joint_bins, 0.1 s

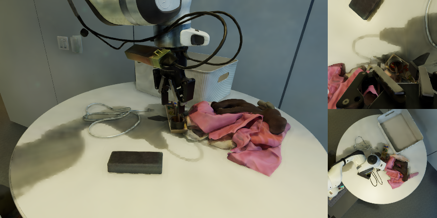R joints -7 -17 -15 -138 -9 126 11, 432 -186 99, 6 -5 -100, 48 88 -1, 64. Camera -55 -354 343, 83 33 -44, 38 -92 3

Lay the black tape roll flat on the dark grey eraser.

127 131 128 127 129 132 128 187
